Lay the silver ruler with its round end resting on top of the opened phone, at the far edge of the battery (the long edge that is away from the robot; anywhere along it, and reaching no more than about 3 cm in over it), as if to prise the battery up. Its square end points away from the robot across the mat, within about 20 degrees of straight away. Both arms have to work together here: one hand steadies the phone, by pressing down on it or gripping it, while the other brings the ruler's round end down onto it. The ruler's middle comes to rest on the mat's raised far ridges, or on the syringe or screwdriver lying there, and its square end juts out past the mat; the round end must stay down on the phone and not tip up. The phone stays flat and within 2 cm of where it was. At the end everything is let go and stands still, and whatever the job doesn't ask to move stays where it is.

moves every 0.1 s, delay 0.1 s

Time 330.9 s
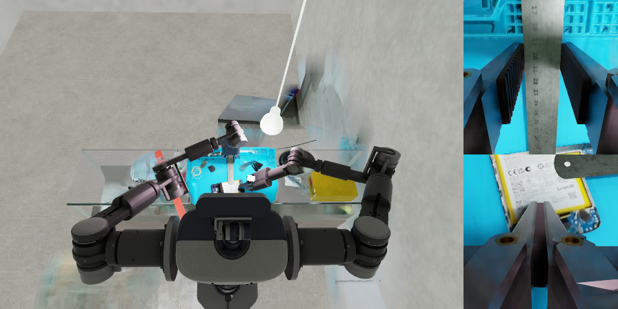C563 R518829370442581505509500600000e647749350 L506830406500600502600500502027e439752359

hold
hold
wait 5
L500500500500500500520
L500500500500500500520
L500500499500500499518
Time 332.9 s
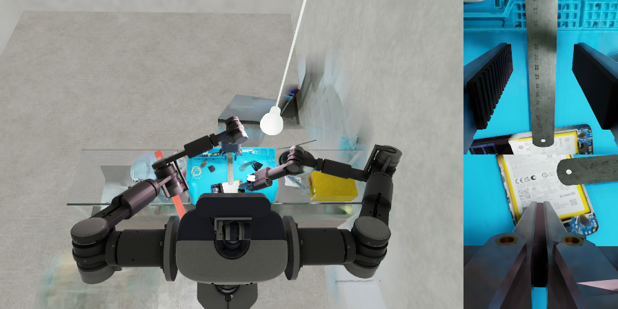C563 R518825368443582505509500600000e647747351 L505821406499600501600501501045e439749361

R504487498 L501481501
R501496500 L501494502
hold
hold
hold
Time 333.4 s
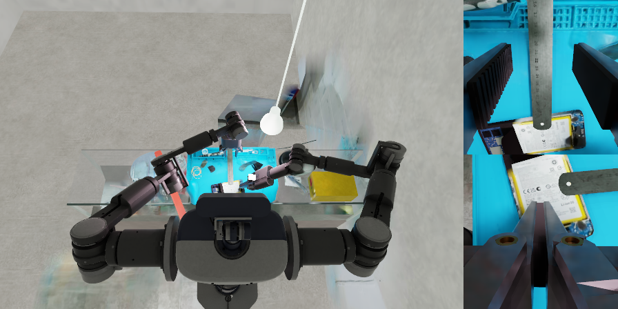C563 R518820367442582505508500600000e648742353 L505814407500600502600500501045e439745362

hold
hold
hold
hold
hold
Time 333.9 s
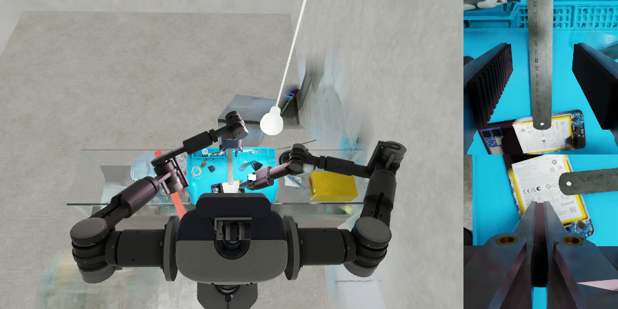C563 R518820367442582505508500600000e648742353 L505814407500600502600500501045e439745362

hold
hold
hold
hold
hold
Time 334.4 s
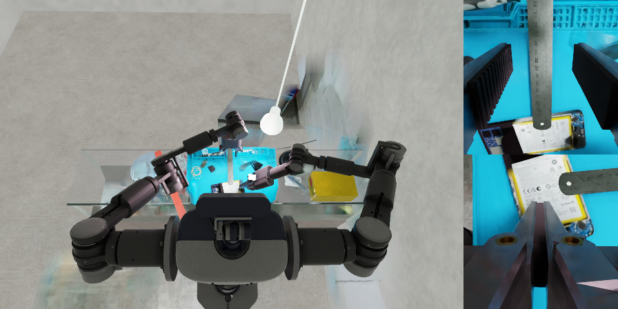C563 R518820367442582505508500600000e648742353 L505814407500600502600500501045e439745362

done
